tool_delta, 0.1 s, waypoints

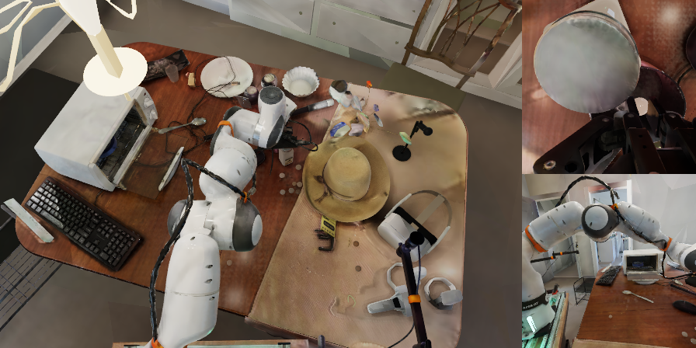R 37 1210 749, 6 99 16, -100 6 -1, 17. Camera 1251, -1 89 45, 100 1 0

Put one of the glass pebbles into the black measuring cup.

R491496507500498501483
